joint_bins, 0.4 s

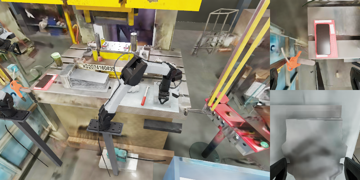R joints -53 126 103 -67 0 37, 250 -648 47, -1 2 -100, -100 2 1, 77. L joints 13 78 98 -85 6 12, 274 354 300, 43 -1 -90, -1 -100 1, 98. Camera -450 -548 770, 72 9 -69, 14 -99 1

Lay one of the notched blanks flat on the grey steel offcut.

128 130 123 133 128 132 155 128 128 128 128 128 128 255
